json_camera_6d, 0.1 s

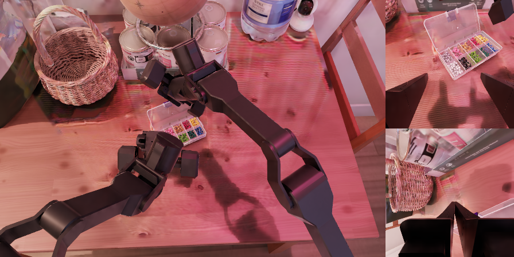R -83 -97 858, -59 -3 81, 72 44 54, 0. L -75 58 826, 6 -30 95, 100 8 -4, 86. Camera 788, 0 -47 -88
{"right": {"position": [-0.083, -0.097, 0.858], "rotation": [0.374, -0.896, 0.240, 0.715, 0.444, 0.540], "gripper": 0.000}, "left": {"position": [-0.075, 0.058, 0.826], "rotation": [0.060, -0.951, -0.305, 0.996, 0.076, -0.043], "gripper": 0.086}}

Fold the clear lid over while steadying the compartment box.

{"right": {"position": [-0.085, -0.096, 0.868], "rotation": [0.370, -0.896, 0.248, 0.719, 0.445, 0.534], "gripper": 0.000}, "left": {"position": [-0.076, 0.059, 0.838], "rotation": [0.063, -0.949, -0.308, 0.996, 0.080, -0.043], "gripper": 0.086}}
